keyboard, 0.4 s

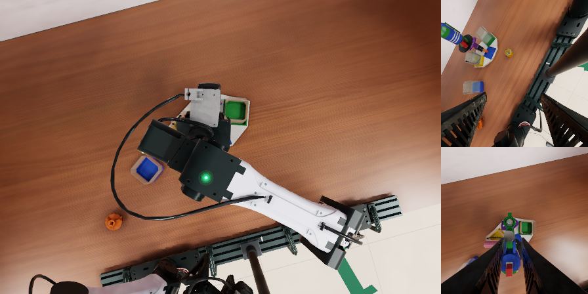R -26 638 99, 6 80 60, 100 -4 -5, 27. L -4 693 -250, 23 75 61, 63 36 -69, 86. Camera 888, 0 100 4, 100 0 0

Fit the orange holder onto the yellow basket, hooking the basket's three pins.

R> d60 r40 w19 i2 q4 z28 L> a31 f20 w50 k10 q12 j7 x1
